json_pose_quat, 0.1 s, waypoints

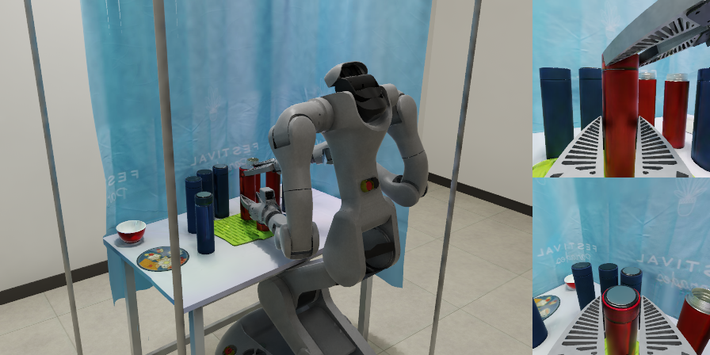R 505 -34 226, 78 54 -31, 57 -82 0, 60. L 492 -20 121, 96 -29 -1, -29 -96 0, 55. Camera -1006 1162 897, 72 -61 -34, -65 -76 0
{"right": {"position": [0.505, -0.034, 0.226], "rotation": [0.177, -0.773, -0.241, -0.560], "gripper": 0.060}, "left": {"position": [0.492, -0.020, 0.121], "rotation": [0.107, 0.701, -0.104, 0.697], "gripper": 0.055}}

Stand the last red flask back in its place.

{"right": {"position": [0.508, -0.034, 0.230], "rotation": [0.247, -0.734, -0.340, -0.534], "gripper": 0.020}, "left": {"position": [0.497, -0.012, 0.125], "rotation": [0.199, 0.676, -0.203, 0.680], "gripper": 0.014}}
